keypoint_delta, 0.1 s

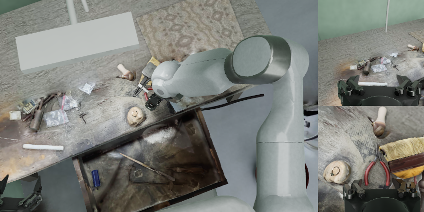R -8 1316 376, -13 99 10, 58 0 81, 75. L -374 1106 89, 3 58 82, 100 -1 -3, 89. Camera 1330, 0 97 25, 100 0 0

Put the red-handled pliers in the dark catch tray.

R500504500498500496503500504
